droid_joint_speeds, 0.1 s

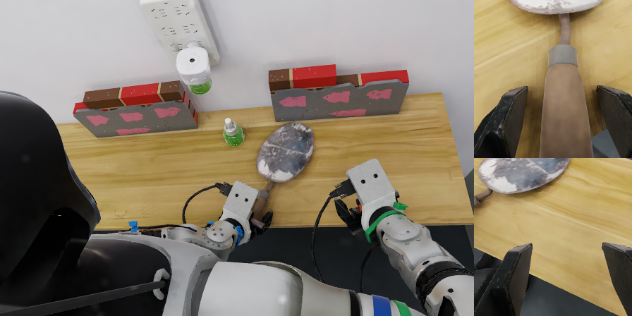R joints 15 -80 28 -9 61 -5 8, 219 -248 91, 64 35 -68, 47 -88 -1, 55. L joints -30 5 -73 18 -50 15 48, 214 -64 10, 66 -28 -69, -40 -92 -1, 56. Camera -17 -189 717, 43 22 -88, 11 -97 -20

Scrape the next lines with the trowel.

[0.00, 0.00, 0.00, 0.00, 0.00, 0.00, 0.00, 0.30, 0.01, 0.00, 0.01, -0.03, 0.01, 0.00, -0.02, 0.80]
